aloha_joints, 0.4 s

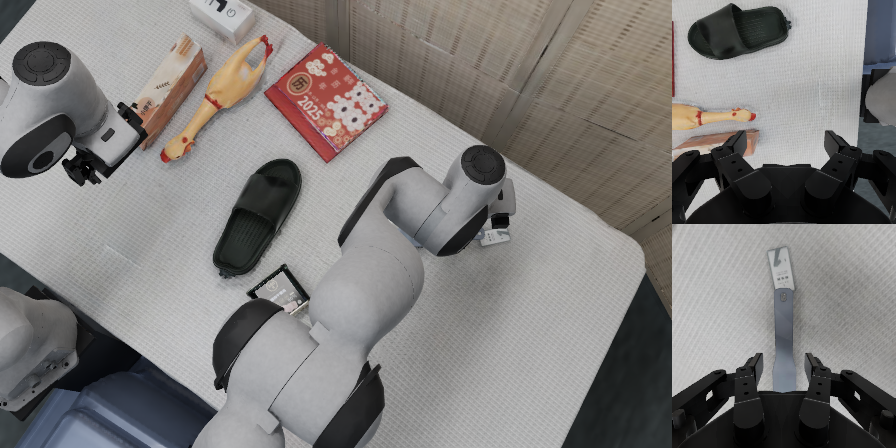R joints 2 31 -2 -104 2 134 3, 651 -252 101, -1 1 -100, -76 -65 0, 46. L joints 1 -40 -1 -154 0 114 45, 330 251 300, -1 2 -100, -100 0 1, 85. Camera 211 -320 1425, 22 17 -96, 62 -78 0
[0.009, -0.705, -0.019, -2.691, 0.003, 1.981, 0.783, 1.00, 0.027, 0.545, -0.040, -1.808, 0.036, 2.345, 0.055, 0.54]

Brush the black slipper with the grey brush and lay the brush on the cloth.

[0.009, -0.705, -0.019, -2.691, 0.003, 1.981, 0.783, 1.00, 0.024, 0.631, -0.034, -1.809, 0.039, 2.436, 0.052, 0.54]
